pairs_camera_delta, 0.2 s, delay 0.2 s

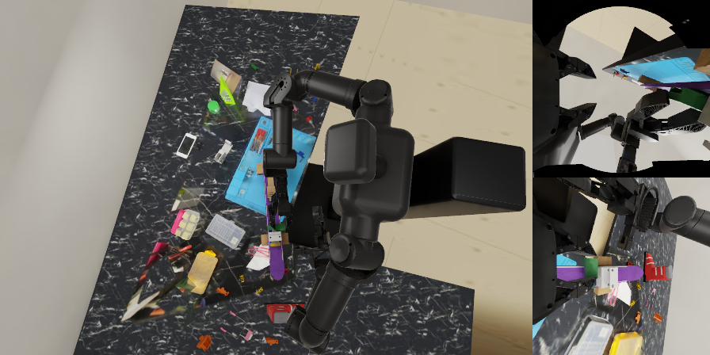R 59 215 1161, 4 84 55, -100 7 -2, 52. L 221 130 1130, -14 -98 15, -38 -9 -92, 62. Camera 1259, 0 -19 -98

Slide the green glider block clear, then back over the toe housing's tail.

R: position x=-5 y=+1 z=+1 rotation rx=+0.0 ry=-0.1 rz=+0.0 grip=-7 | L: position x=+0 y=+0 z=+0
